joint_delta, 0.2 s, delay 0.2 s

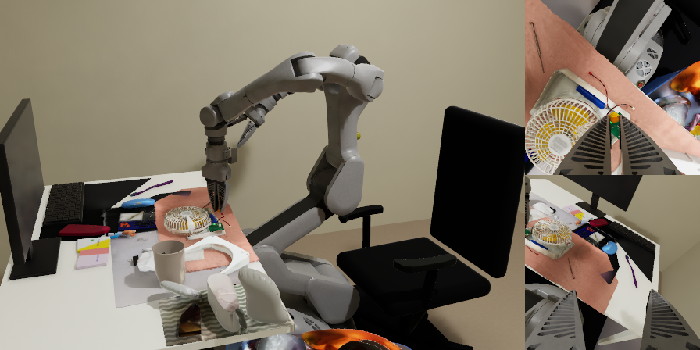R joints -138 -61 66 -168 113 -63 -55, 369 -263 227, 78 2 -63, 31 -88 36, 119. L joints -28 26 135 -85 -22 -9 -60, 531 126 87, 0 0 -100, -59 80 0, 15. Camera 962 1748 820, -32 -88 -34, -94 34 0

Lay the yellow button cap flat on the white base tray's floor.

L514467486532512466495495
